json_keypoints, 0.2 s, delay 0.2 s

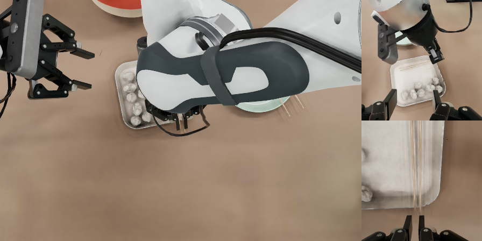R 151 -43 44, -41 -10 -91, 21 -98 1, 13. L 218 133 176, -3 -71 -70, -100 5 0, 52. Camera 1 -1 858, 19 -5 -98, 0 -100 5
{"right": {"points": [200.2, -31.2, 152.9, 147.0, -26.8, 44.1, 154.0, -59.1, 44.5]}, "left": {"points": [222.0, 218.3, 260.7, 182.1, 134.8, 176.2, 254.5, 131.4, 176.4]}}

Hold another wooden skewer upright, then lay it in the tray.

{"right": {"points": [196.0, -128.7, 229.0, 165.4, -121.0, 112.0, 175.5, -153.6, 112.1]}, "left": {"points": [222.9, 217.4, 260.3, 183.2, 134.0, 175.5, 255.4, 130.7, 175.8]}}
